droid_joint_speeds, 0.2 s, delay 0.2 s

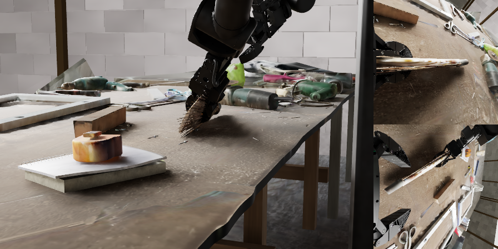R joints 42 -73 21 -79 -28 -46 13, 225 -377 175, 55 61 -57, 81 -57 17, 101. L joints -22 23 -87 -83 -12 20 0, 258 -115 40, 34 -66 -68, -88 4 -48, 19. Camera -23 1308 243, 21 -96 -16, -98 -21 0

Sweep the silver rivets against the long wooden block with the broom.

[0.00, 0.00, 0.00, 0.00, 0.00, 0.00, 0.00, 0.05, 0.00, -0.08, 0.09, 0.07, 0.07, 0.07, 0.02, 1.00]
